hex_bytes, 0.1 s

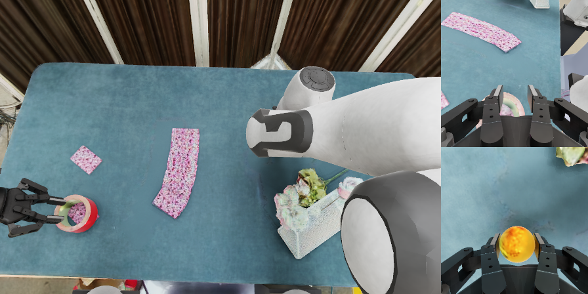R 180 795 324, -4 100 1, -38 -1 -93, 43. L -388 699 100, 73 68 -1, 19 -21 -96, 34. Camera 846, 1 94 35, 100 -1 0

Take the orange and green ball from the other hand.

7AF83376A7EF7897CAF7E8877FE82A7F38017523F0
